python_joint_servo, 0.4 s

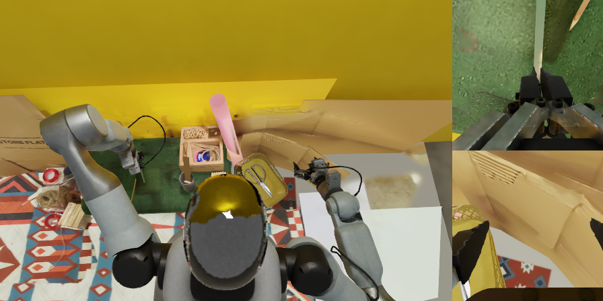R joints -101 43 56 126 47 -35 -6, 416 -335 148, 77 21 -60, 27 -96 1, 92. L joints 114 65 -20 -98 3 -23 4, 395 394 51, 0 1 -100, -39 92 0, 4. Camera -2 6 1232, 38 0 -92, 3 -100 2
right.servo_j([-1.767, 0.745, 0.976, 2.208, 0.820, -0.615, -0.103])
right.gripper.move(0.092)
left.servo_j([1.992, 1.133, -0.348, -1.711, 0.050, -0.394, 0.072])
left.gripper.move(0.004)

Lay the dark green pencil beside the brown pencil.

left.servo_j([1.940, 1.039, -0.253, -1.770, 0.395, -0.353, -0.055])
left.gripper.move(0.000)
